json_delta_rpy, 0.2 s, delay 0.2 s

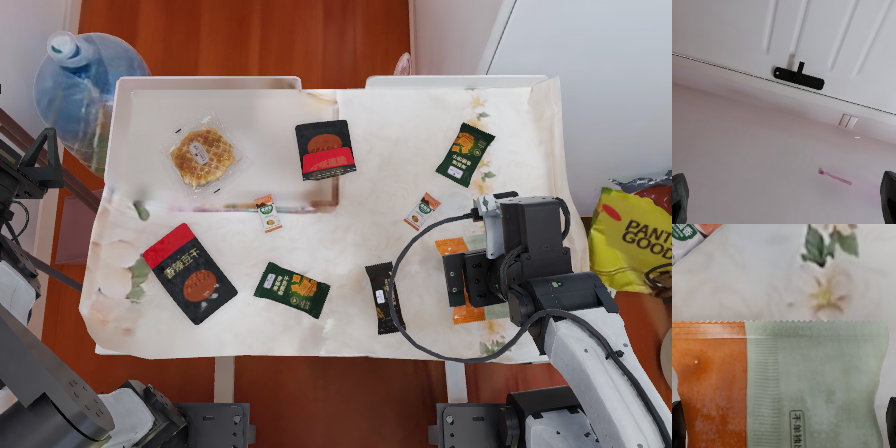R 220 -195 41, 41 8 -91, 18 -98 0, 97. L 363 388 198, 98 -13 -12, 15 24 96, 97. Camera 1 1 864, 32 1 -95, 0 -100 -1

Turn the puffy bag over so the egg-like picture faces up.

{"right": {"position": {"x": 2.0, "y": 0.4, "z": -5.2}, "grip": 1.00}, "left": {"grip": 1.00}}
